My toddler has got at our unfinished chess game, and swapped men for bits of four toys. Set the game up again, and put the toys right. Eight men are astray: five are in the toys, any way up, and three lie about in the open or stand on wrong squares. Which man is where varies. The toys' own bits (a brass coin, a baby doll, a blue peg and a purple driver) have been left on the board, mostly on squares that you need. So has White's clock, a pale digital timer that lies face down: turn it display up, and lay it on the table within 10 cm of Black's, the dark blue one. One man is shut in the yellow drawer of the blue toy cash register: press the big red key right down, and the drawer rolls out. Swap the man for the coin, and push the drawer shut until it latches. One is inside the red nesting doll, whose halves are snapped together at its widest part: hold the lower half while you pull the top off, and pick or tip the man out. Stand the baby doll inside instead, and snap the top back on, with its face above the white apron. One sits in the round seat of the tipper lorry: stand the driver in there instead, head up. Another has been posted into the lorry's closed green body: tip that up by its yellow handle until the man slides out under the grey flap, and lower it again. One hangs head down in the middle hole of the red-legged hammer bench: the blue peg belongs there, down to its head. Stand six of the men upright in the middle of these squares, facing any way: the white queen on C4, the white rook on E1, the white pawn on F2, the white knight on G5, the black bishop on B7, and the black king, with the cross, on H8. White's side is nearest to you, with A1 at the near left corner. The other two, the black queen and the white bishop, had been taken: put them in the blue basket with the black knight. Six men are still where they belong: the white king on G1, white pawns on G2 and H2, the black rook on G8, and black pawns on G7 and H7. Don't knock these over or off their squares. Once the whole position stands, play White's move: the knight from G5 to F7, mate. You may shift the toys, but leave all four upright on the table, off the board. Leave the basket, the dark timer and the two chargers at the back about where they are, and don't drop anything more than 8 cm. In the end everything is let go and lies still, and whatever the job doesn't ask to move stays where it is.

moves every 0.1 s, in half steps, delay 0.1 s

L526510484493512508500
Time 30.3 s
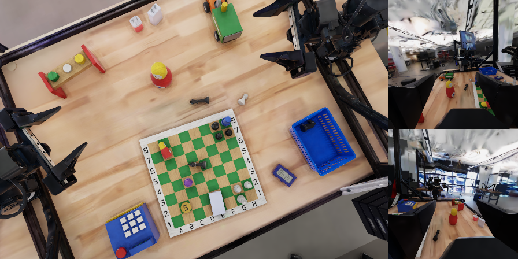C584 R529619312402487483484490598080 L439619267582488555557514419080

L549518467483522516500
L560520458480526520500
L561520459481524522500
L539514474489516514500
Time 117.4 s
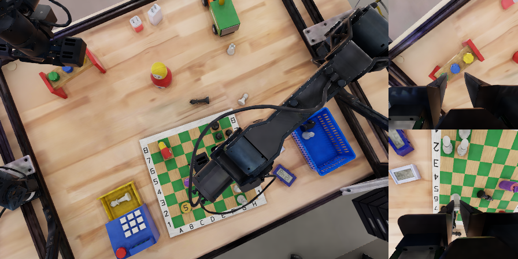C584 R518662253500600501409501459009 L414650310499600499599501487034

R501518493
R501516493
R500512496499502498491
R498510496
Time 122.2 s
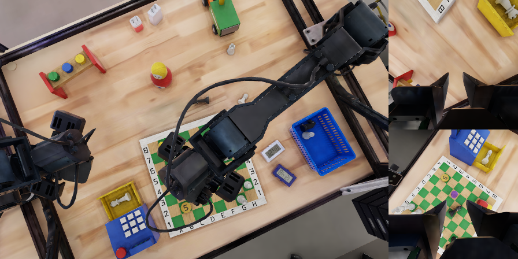C584 R495651240477591465417501556038 L425653257503597523461522411027

L502500490503512501500
L502502490503514501500
L502502490501514502500
L502502490502514504500
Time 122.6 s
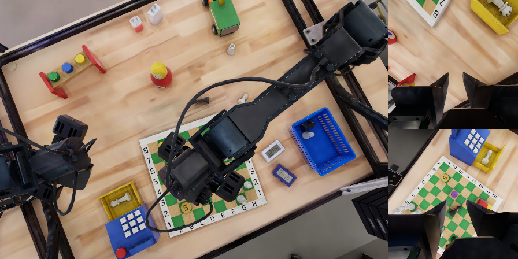C584 R495651240477591465417501556038 L425653255505597524454523414027

L500500491503512503500
L499500494503508501500
hold
hold
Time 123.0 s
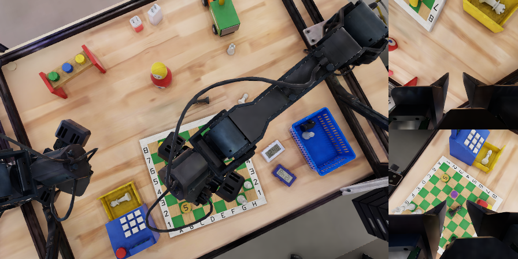C584 R495651240477591465417501556038 L426653254506597524449524418027

hold
hold
L503502488503516501500
L506502475503532503500
L506502471506540504500
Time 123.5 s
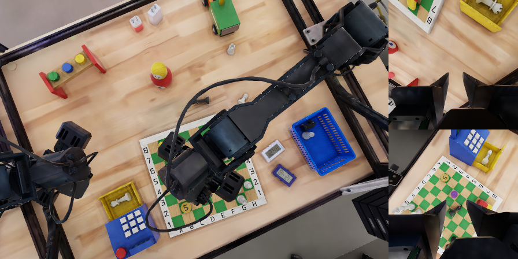C584 R495651240477591465417501556038 L426653251508597525440524424027

L505502473507540506500
L506502471507540506500
L508502470506540504500
L506502471508540503500
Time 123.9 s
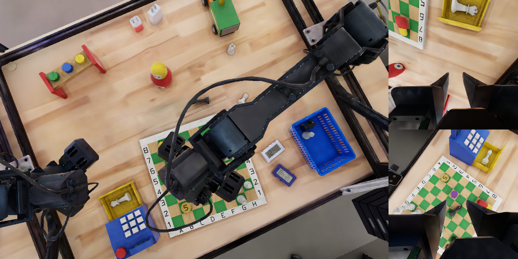C584 R495651240477591465417501556038 L427654246512596526421525445027

L505502473508540503500
L507502473508540503500
L507502473506538504500
L506502471508540503500
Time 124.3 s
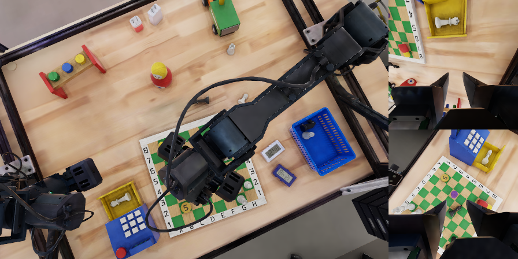C584 R495651240477591465417501556038 L429654240517595527408525470027

L507502473508540503500
L505504473510540502500
L505502473510538502500
L507502473510538502500
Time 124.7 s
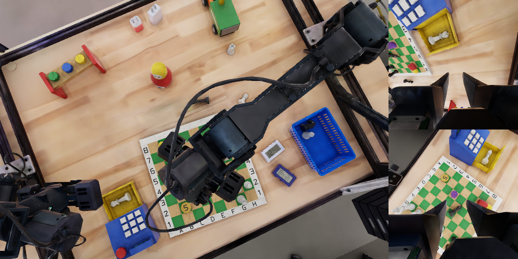C584 R495651240477591465417501556038 L430655235523594526403525498027

L507504473511538504500
L507504473510540502500
L505504473510540502500
L505504473511540504500
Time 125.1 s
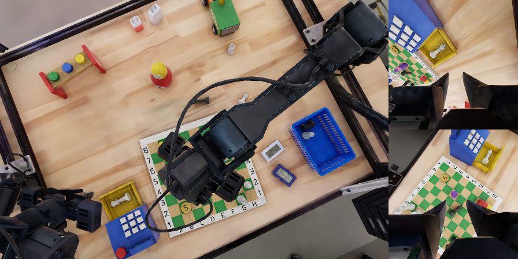C584 R495651240477591465417501556038 L431655230529592525406523526027

L507504473512538503500
L508504474512538501500
L506504475512538501500
L506506475513538501500
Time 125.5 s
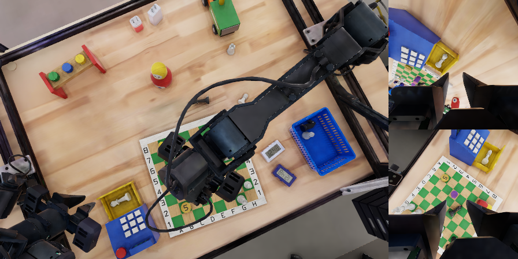C584 R495651240477591465417501556038 L433656225534591523417518552027

L508506474514538502500
L509506476514538502500
L508506479513536501500
L505504487511524500500
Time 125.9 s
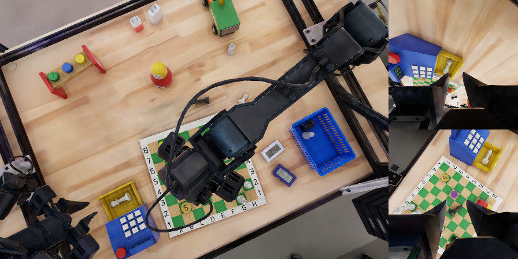C584 R495651240477591465417501556038 L434657220540589521433512574027

L505506491509518500500
L506508493509518500500
L506508493510520502500
L504506494509516500500
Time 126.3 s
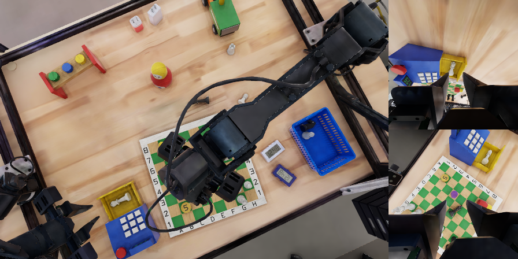C584 R495651240477591465417501556038 L436658218542588521444507582027

L503508497511518500500
L504510498513520501500
L504510500514522502500
L504504500507514501500
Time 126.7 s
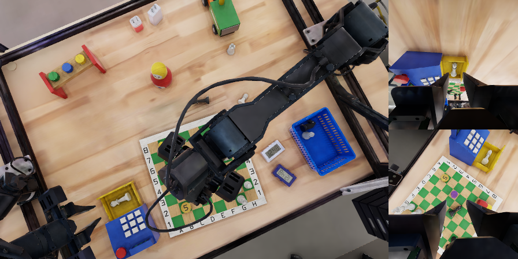C584 R495651240477591465417501556038 L436660218545587522455500590027

L502502499503506501500
hold
hold
hold
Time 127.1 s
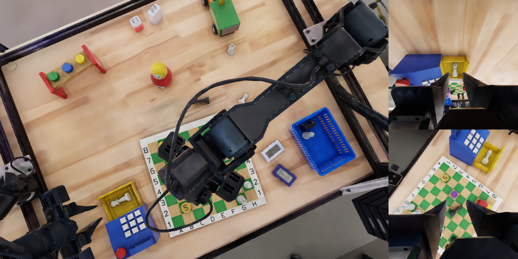C584 R495651240477591465417501556038 L437660218545587522458499591027

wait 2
R493522490500496500500
R487538482500492500500
R487542482500490500500
R491528489501492502500
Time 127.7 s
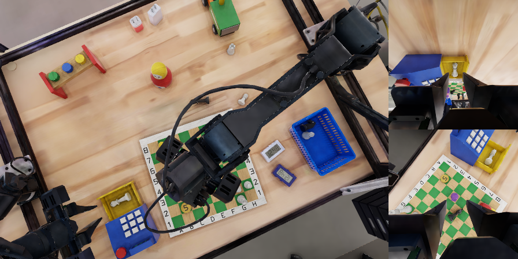C584 R493657237479591464415501552038 L437660218545587522458499591027

R493522490
R496520491
R495520494
R495516494
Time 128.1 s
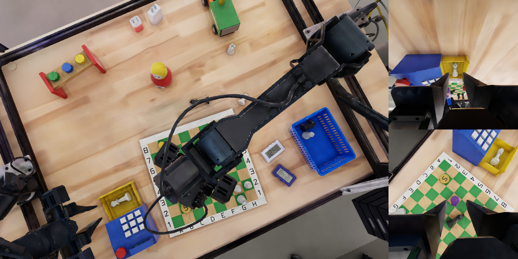C584 R492661236479591463414501551038 L437660218545587522458499591027

R496512495
R498510495
R498510496
R497512497
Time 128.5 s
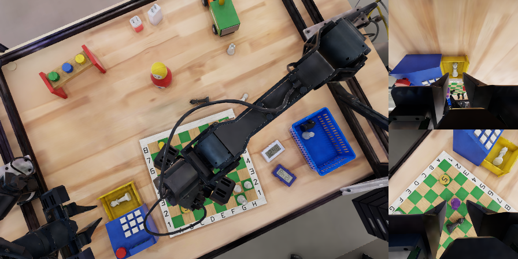C584 R492663235479591463414501550038 L437660218545587522458499591027

R498512496
R499510498
R500504500
hold
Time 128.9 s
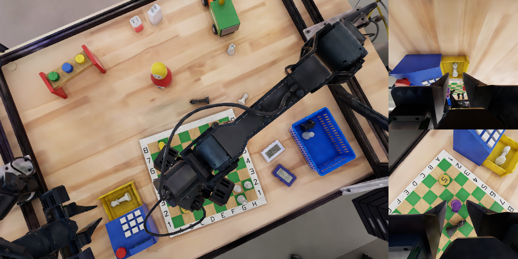C584 R491664234479591463414501550038 L437660218545587522458499591027

hold
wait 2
R500502500502500499469
R499500498500500500469
R500500500500500500481
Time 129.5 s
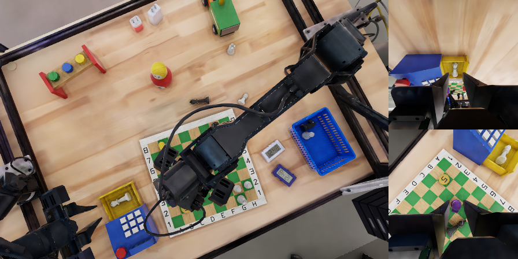C584 R491665234479591464414500550017 L437660218545587522458499591027

R501500502500500500490
R500500500500500500490
R500500500500500500490
R500486500
R502476499
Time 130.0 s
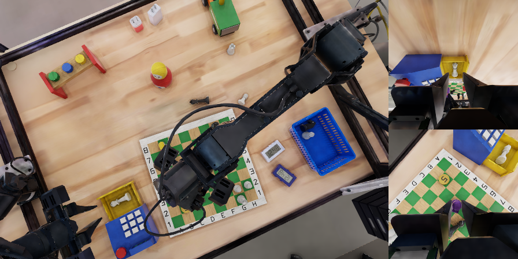C584 R492664234479591464414500551017 L437660218545587522458499591027

R500464500
R500456500
R500470500
R500488500
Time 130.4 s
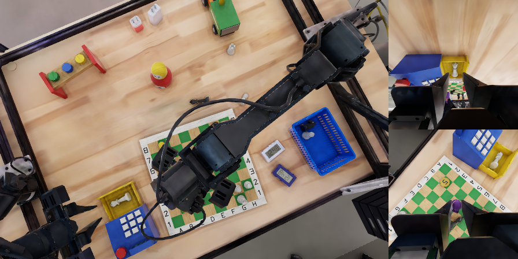C584 R491657234479591464414500551017 L437660218545587522458499591027

hold
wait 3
R504482518504496500490
R506462537507490501490
R508464556508488503490
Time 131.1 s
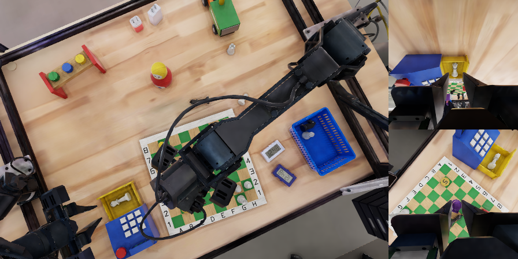C584 R492654238481592466412500548017 L437660218545587522458499591027

R508474567506488504490
R513488573507488501490
R508490547505492502490
R508494547505492502490
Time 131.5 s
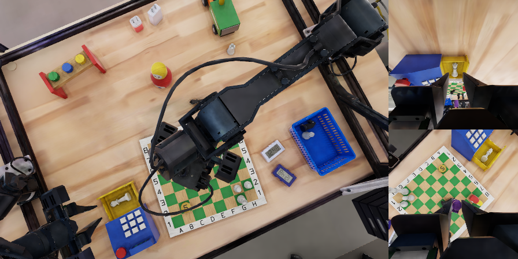C584 R494650250482593467409496541017 L437660218545587522458499591027

R509492559507490501490
R512492574507490501490
R508492551505492502490
R511494548504494500490
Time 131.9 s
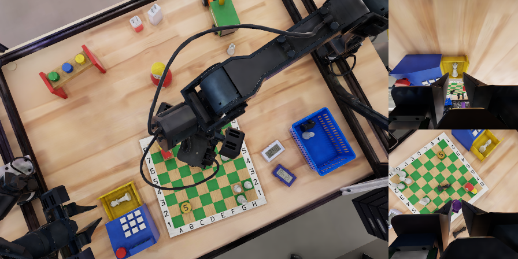C584 R495648262483594470407494535017 L437660218545587522458499591027

R512492560504492500490
R512492574506490499490
R508494551504492500490
R510494550504494500490
